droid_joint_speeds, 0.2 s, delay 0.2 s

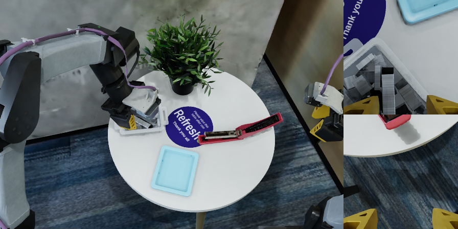R joints -28 90 61 -64 -28 -99, 258 -360 87, 17 43 -89, 94 -34 2, 42. L joints -28 118 87 -64 26 97, 293 75 53, -26 -37 -89, -83 55 2, 36. Camera -116 3 718, 54 -2 -84, -1 -100 1

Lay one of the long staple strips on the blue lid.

[0.00, 0.01, 0.01, 0.03, 0.00, 0.00, 0.55, 0.01, 0.02, 0.03, -0.03, 0.00, 0.00, 0.62]
